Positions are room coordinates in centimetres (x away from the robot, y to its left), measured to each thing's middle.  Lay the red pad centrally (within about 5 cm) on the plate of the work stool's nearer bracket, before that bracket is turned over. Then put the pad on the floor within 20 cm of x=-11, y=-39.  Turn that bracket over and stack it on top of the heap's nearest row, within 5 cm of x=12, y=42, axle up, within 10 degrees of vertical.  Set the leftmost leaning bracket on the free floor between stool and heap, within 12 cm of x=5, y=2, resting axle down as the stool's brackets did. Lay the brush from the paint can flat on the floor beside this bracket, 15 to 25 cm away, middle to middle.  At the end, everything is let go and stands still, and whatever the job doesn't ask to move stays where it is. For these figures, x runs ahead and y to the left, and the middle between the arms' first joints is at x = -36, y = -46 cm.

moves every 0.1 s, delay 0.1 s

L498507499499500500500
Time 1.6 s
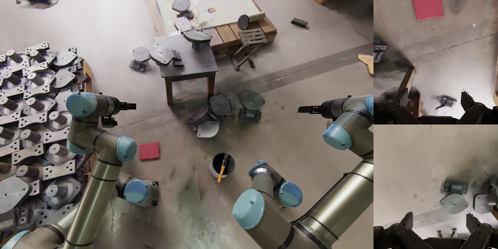C565 R643678352500589545400499502087 L424673355503587549400501504088

L493527497495501499500
L486556492490501497500
L478582484485502493500
L474598473483501489500
L473604462484501485500
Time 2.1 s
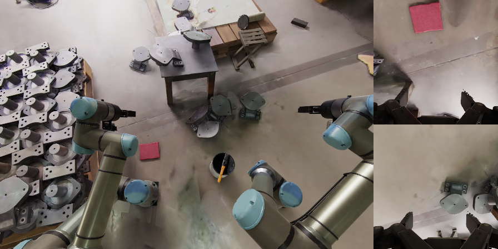C565 R643678352500589545400499502087 L417699349511593535401510505088

L478603453487499481500
L484595447490498479500
L491579447494496478500
L498562452498496480500
L502544462501496484500
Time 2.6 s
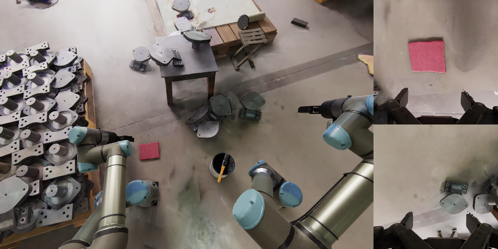C565 R643678352500589545400499502087 L411739326540589523409541499088

L504526476501497490500
L502511490500498495500
L500503498
hold
hold
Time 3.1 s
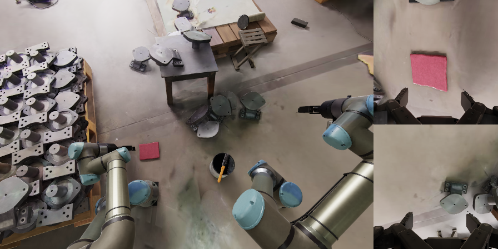C565 R643678352500589545400499502087 L412746320547585525413549497088

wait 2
R499500502500499500500
R496501507500494498500
R491502515500488496500
R485503524501481494500
R477505532501475493500
R469508539502469491500
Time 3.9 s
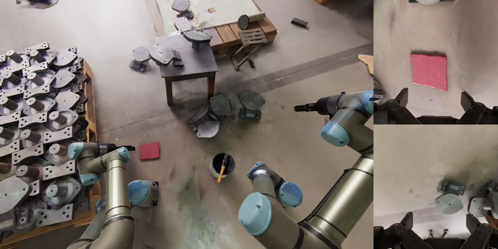C565 R638679360496589545402505481087 L412746320547585525413549496088

R458510545502464490500
R447514548503460488500
R434517550504456487500
R421522548506453487500
R407526545507450487500
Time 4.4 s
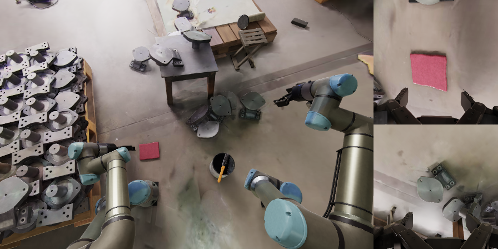C565 R612686381483589543436523427087 L412746320547585525413549496088

R394531538508448486500
R381535529509447486500
R371539516511447487500
R364542502512446488500
R361545486513447489500
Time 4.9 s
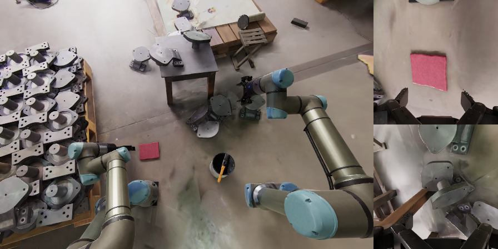C565 R557703391467587536516543411087 L412746320547585525413549496088

R360548470513448490500
R363549455514450491500
R370550442514451492500
R380549432514454494500
R393547425513457495500
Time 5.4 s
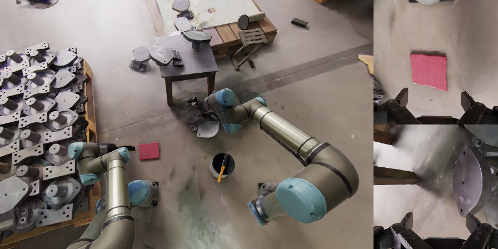C565 R496725368455586523577551462087 L412746320547585525413549496088

R407544422512462496500
R422540424511466497500
R437535431509471498500
R452528441508477499500
R466520455506483499500
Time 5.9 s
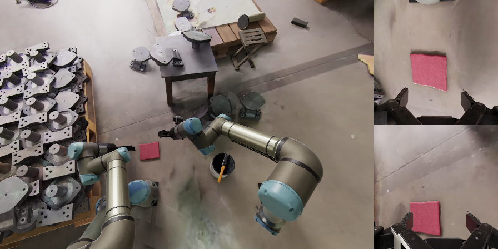C565 R462743334449585512586549515087 L412746320547585525413549496088

R480513472504490500500
R491506489501496500500
R497502498
hold
hold
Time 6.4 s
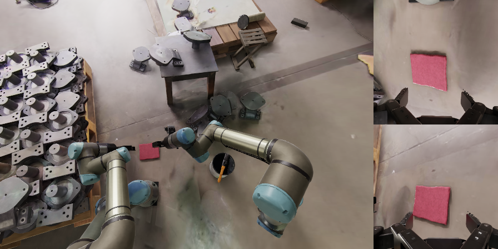C565 R458746327448585510584549523087 L412746320547585525413549496088

hold
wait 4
R498505501500499500474 L501506500500500500474
R497511501500499500474 L502512501500500500474
R496515502500499500474 L503517501500500500474
R496516502500500500489 L503517501500500500490
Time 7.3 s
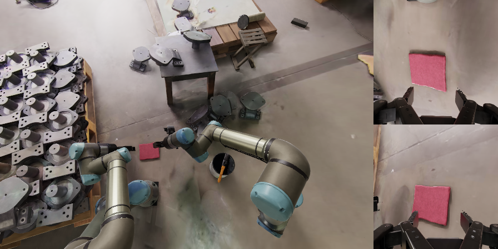C565 R457749328448585510584549524061 L412749321547585526413549497061

R495516501 L503517501
R495516501 L503517501
R497510501 L503511501
R497511501500500500474 L503511500500500500473
R497512501500500500474 L503513500500500500473
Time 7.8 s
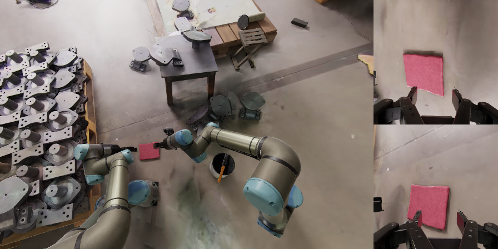C565 R455755328448585509584549524061 L413754322547585526413549497061

R496516501500500500474 L504518500499500500474
R496515501501500500489 L505517501499500500489
R496515501 L505516501
R497512500 L503512500
R498511500500500500488 L503512500500500500488
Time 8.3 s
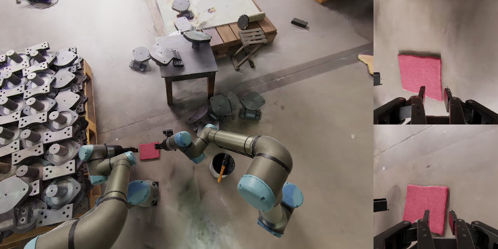C565 R453762328448585510584549524035 L415761322546585526413549496035

R497510500500500500488 L503511500500500500488
R497511501500500499488 L504512500500500500488
R497510501 L503510500
R498509501 L503510500
R499508500 L502509500
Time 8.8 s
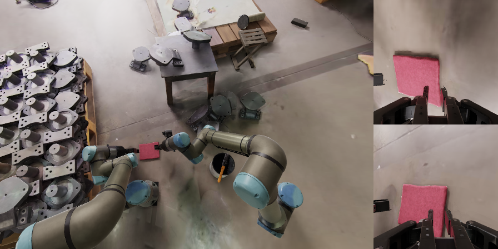C565 R452766329448585510584549524023 L416766323546585526413549496023

R498507500 L502508500
R499507500 L502508499
R499507500 L502507499
R499505500 L502506499
R499505500 L502505500
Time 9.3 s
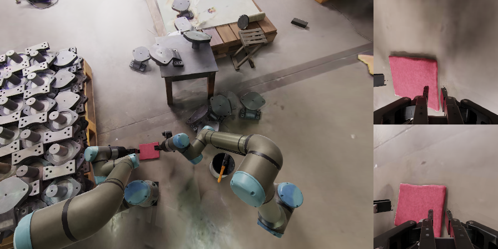C565 R451769329448585510584549524023 L416769323546585526413549496023

R498504500 L503505499
R498504500 L503505499
R498503500 L503504499
R498502500 L502503500
R499502500 L502503499
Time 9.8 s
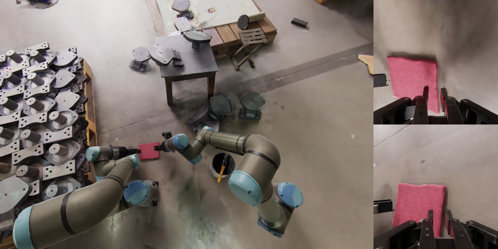C565 R450771329448585510584549524023 L417770324546585526413549496023

R499503500 L502503499
R499503500 L502504499
R499503500 L502503500
R498502500 L502503499
R499502500 L502503499
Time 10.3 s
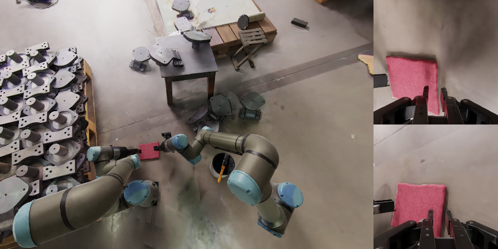C565 R450772329448585510584549524023 L418771324546585526413549496023

R499502500 L501503499
R500502500 L501503499
R500503500 L500503499
R500502500 L500503499
R500502500 L500502499
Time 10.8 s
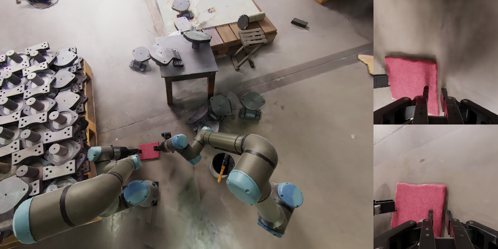C565 R450773329448585510584549524023 L418772324546584527413549497022

R500502500 L500502498
L500502498
L500502498
L500502497
L500502497
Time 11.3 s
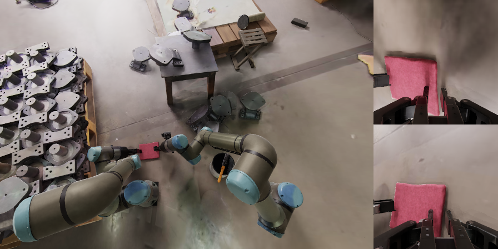C565 R450773329448585510584548524023 L418772324547584527413549497022

L500502497
L500502497
L500502497
L500502497
L500502497
L500502497
L500502497
L500502497
L500502497
L501501497
L501500498
R497500500 L503500498
R495500500 L505500499
R495500499 L505500499
R497500499 L504500499
R498500499 L503500499
